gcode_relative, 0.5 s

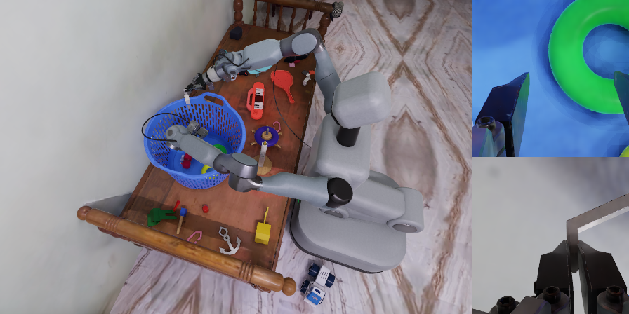R 789 -183 272, 79 38 -49, -53 81 -23, 6. L 612 10 99, -16 -47 -87, -95 32 0, 47. Camera 241 638 1180, 16 -49 -86, -95 -31 0

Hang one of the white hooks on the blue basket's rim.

T1 G91 G1 X0.3 Y-1.4 Z-4.8 A0.9 B0.5 C0.0 S16.7
T2 G91 G1 X0.0 Y0.0 Z0.0 A0.0 B0.0 C0.0 S47.9
